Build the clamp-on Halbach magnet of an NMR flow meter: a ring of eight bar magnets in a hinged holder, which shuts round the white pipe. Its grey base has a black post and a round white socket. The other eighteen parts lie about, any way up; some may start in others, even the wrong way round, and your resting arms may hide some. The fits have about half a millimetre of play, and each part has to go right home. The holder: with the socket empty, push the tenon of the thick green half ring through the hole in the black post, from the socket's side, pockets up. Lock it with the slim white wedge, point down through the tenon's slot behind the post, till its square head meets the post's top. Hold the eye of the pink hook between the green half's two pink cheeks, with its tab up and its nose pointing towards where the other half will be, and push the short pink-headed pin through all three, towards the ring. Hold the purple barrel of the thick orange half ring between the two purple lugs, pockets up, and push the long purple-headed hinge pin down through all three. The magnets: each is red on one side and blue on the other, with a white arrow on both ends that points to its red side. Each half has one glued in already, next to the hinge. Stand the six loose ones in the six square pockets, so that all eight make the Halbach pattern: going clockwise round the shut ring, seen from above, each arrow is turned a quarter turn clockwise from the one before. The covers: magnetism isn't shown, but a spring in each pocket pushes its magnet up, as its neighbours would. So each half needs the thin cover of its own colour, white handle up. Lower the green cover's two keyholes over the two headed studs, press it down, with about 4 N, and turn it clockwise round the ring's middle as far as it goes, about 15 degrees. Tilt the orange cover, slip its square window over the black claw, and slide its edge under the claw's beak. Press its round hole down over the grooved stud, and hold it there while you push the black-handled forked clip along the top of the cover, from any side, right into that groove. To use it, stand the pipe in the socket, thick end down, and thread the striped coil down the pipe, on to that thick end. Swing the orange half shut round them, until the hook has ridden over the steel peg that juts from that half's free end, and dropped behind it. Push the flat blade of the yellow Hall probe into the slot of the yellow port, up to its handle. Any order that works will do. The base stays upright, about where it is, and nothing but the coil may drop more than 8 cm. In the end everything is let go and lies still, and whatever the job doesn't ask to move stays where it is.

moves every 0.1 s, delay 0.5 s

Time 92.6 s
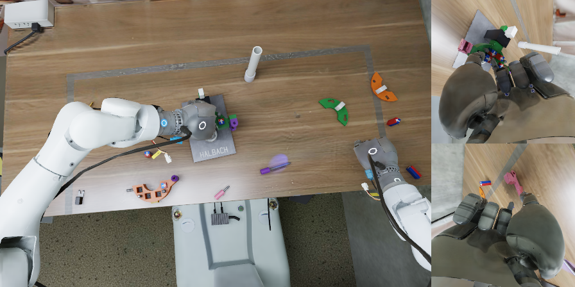C580 R609708274554584508506505400023e634623161 L481691297486590540598506521015e405617219

hold
hold
L499501499503500499490
L499500498505500497490
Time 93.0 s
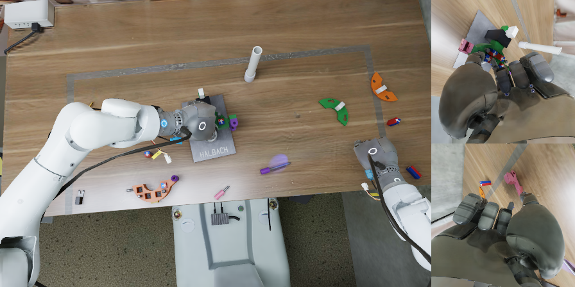C580 R609708274554584508506505400023e634623161 L480692296485590540598506521015e404618218

L499500497506500496490
L499500497507500496490
L499501497506500496490
L499502497506500496490
L500503499503500498490
L501504500
L501504501
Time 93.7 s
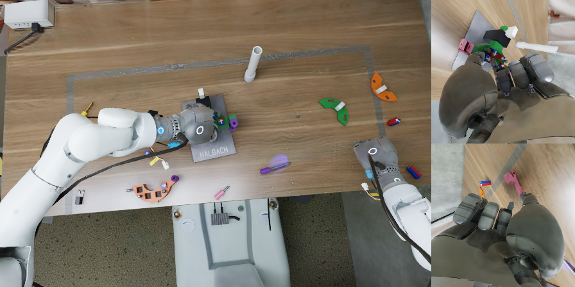C580 R609708274554584508506505400023e634623161 L480693296489587547598500521015e401619214

L501505501
L500505501
L500505501
L500505500
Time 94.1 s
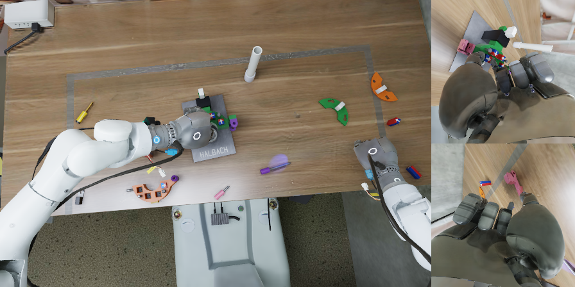C580 R609708274554584508506505400023e634623161 L480694295492585552598496521015e398621210

L500505501
L500504501
L500502501
hold
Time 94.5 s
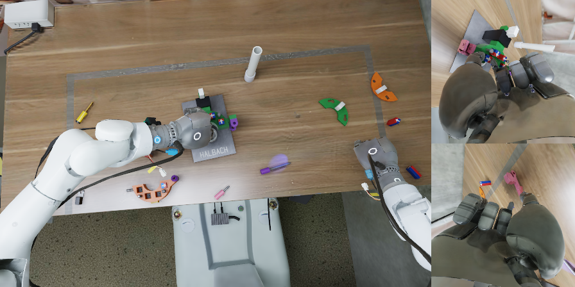C580 R609708274554584508506505400023e634623161 L480695296492585551598496521015e399621210

hold
hold
L501499499501500500515
L501498498501500500515
